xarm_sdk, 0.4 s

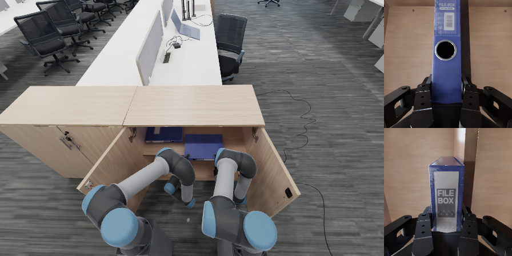R 584 -164 23, 99 13 0, 0 0 -100, 35. L 584 49 24, 90 -44 0, 0 0 -100, 35. Camera -126 -38 1229, 64 4 -76, 3 -100 -3
right.set_servo_cartesian([584.2, -164.3, 23.3, -89.7, 0.0, -82.4])
right.set_gripper_position(348)
left.set_servo_cartesian([583.7, 49.4, 24.1, -89.8, 0.0, -115.8])
left.set_gripper_position(348)

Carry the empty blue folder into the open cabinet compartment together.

right.set_servo_cartesian([582.0, -161.8, 20.8, -90.0, 0.1, -82.1])
right.set_gripper_position(0)
left.set_servo_cartesian([582.6, 51.3, 20.6, -89.9, 0.0, -115.9])
left.set_gripper_position(0)
